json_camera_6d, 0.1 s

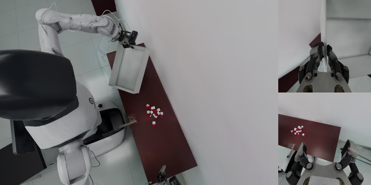R 182 452 697, 65 -28 71, 57 80 -20, 120. L -48 -349 967, 65 26 71, -33 94 -3, 7. Camera 1112, 0 -29 -96
{"right": {"position": [0.182, 0.452, 0.697], "rotation": [0.508, -0.535, -0.675, 0.571, 0.796, -0.202], "gripper": 0.120}, "left": {"position": [-0.048, -0.349, 0.967], "rotation": [0.681, 0.217, -0.700, -0.334, 0.942, -0.033], "gripper": 0.007}}

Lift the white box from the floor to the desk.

{"right": {"position": [0.182, 0.452, 0.697], "rotation": [0.507, -0.536, -0.675, 0.571, 0.795, -0.203], "gripper": 0.120}, "left": {"position": [-0.063, -0.366, 0.999], "rotation": [0.765, 0.100, -0.637, -0.241, 0.960, -0.139], "gripper": 0.000}}
